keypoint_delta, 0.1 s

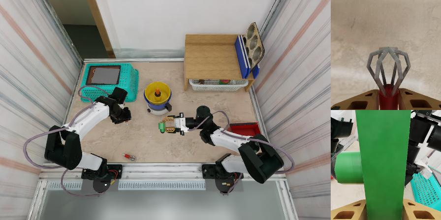R -11 767 347, -100 7 0, -4 -48 88, 25. L -224 880 429, 11 98 19, 95 -16 25, 14. Camera 960, -1 88 48, 100 1 0

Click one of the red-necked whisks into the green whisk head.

R500500500499488522501512478 L501471483543483498572487511
